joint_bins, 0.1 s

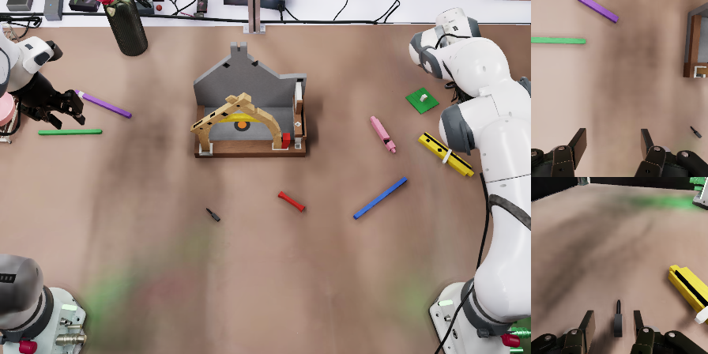R joints 12 69 -28 -58 -2 75 145, 538 -674 40, -76 -33 -56, -41 91 1, 44. L joints -1 -22 -3 -145 -18 123 6, 411 454 261, 0 -24 -97, 1 -97 24, 60. Camera -188 0 1147, 45 -2 -89, -1 -100 1

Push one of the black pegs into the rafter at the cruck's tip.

128 128 128 126 128 129 128 126 128 128 128 128 128 128 128 174
